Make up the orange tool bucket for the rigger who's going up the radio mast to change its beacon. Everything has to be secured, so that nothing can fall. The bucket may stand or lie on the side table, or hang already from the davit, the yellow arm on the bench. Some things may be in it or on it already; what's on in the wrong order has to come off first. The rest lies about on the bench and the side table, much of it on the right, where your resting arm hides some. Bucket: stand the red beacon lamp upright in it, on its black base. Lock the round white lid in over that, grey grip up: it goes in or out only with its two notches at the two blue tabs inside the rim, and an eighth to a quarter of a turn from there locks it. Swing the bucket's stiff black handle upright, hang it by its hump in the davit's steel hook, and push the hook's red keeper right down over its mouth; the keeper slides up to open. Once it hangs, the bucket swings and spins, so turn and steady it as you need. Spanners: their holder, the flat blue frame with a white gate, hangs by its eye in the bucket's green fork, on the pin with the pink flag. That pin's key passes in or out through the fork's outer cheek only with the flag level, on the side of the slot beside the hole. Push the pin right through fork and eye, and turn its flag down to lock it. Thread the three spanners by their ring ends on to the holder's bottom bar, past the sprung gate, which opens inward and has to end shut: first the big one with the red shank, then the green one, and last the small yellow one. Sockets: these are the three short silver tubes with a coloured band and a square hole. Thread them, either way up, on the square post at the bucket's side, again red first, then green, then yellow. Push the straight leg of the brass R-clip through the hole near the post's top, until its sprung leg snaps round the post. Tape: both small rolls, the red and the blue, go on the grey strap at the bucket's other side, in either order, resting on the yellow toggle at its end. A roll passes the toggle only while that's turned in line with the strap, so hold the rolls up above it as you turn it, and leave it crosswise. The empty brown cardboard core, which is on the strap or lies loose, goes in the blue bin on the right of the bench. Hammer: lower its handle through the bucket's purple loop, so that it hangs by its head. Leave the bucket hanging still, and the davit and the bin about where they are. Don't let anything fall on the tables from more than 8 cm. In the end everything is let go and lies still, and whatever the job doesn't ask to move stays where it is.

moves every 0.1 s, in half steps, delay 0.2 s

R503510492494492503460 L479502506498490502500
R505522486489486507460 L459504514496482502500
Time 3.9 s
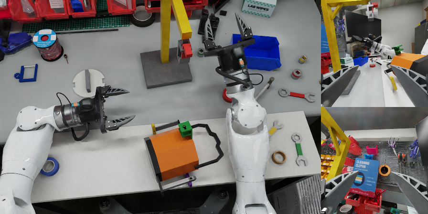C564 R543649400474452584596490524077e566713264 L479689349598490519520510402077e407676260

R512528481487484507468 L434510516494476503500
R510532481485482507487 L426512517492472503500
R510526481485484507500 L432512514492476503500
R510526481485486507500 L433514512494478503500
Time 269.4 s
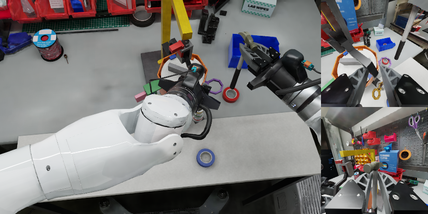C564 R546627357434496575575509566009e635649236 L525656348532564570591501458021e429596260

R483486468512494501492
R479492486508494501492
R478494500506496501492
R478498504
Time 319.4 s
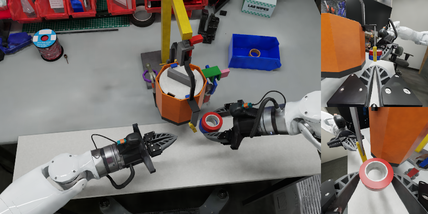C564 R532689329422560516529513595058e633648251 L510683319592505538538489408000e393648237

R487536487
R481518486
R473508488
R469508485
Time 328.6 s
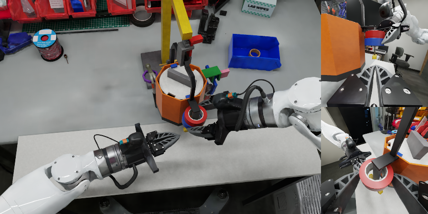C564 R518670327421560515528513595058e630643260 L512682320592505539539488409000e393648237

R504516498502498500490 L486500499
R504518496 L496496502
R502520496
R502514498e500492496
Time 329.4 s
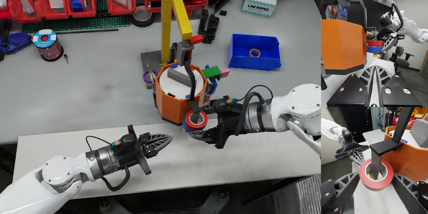C564 R519675326421560515527512595058e631643258 L508682319592506539540488409000e393648233

R500504498
hold
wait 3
R500502500500498500514 L498500500500500500540
R500502500500498500508 L498500500500500500540
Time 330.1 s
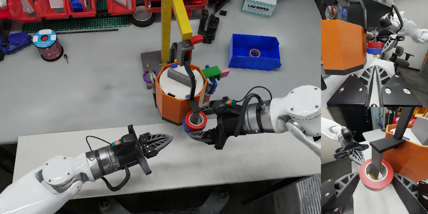C564 R519676326421560515527512595058e631643258 L508682319592506539540488409006e393648233

R500500502500500500505 L500500500500500500528
L500500498500500500508
hold
hold
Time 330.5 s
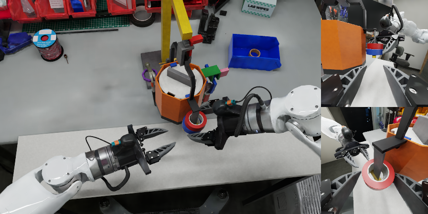C564 R519676326421560515527512596065e631643258 L508682319592505539540488409039e393648233

hold
R510494499 L484500495
R518488498 L469500487
R530476497 L461498486
R539466495 L459498488
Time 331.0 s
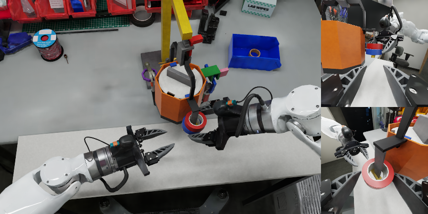C564 R521675325421560514526513596065e631643256 L506682317592506539539488409039e392649229

R547460496 L461496488
R544462498 L467498491
R538466499 L472498494
R520480500 L484498497
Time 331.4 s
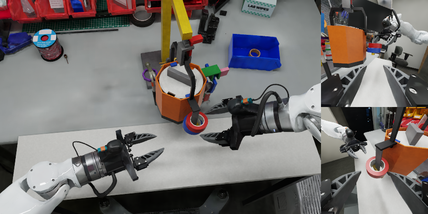C564 R530668323421560514526513596065e633644252 L498681314592506539540488409039e392650222

R518484500 L494498501
R520484498
R520482502
R516486499
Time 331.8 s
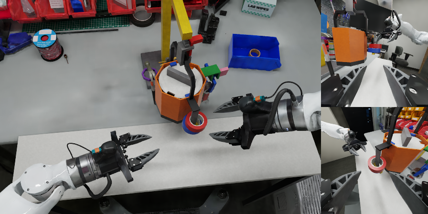C564 R533665323421560514526512596065e633644250 L497681314592506540540488409039e392650220

R514488499
R514488499
R512488501
R512488501
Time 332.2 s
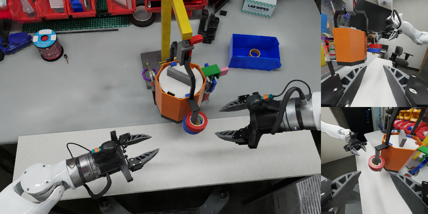C564 R536663322421560514526512596065e633645249 L497681314592506540540488409039e392650220

R510490501
R506494501
hold
hold
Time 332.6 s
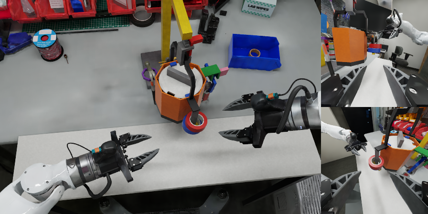C564 R538662322421560514527512596065e634645248 L497681314592506540540488409039e392650220

hold
hold
hold
hold
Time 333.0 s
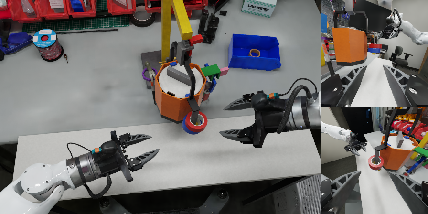C564 R538662322421560514527512596065e634645248 L497681314592506540540488409039e392650220

hold
hold
hold
hold
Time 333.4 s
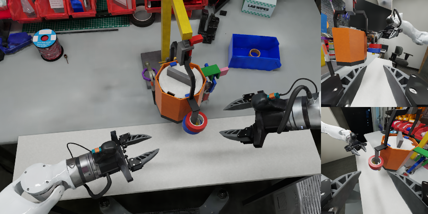C564 R538662322421560515527512596065e634645248 L497681314592506540540488409039e392650220

hold
hold
hold
hold
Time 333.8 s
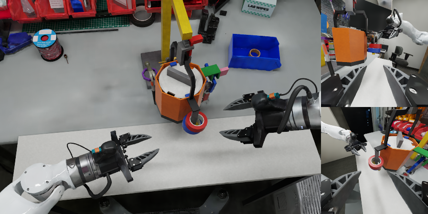C564 R538662322421560515527512596065e634645248 L497681314592506540540488409039e392650220

done
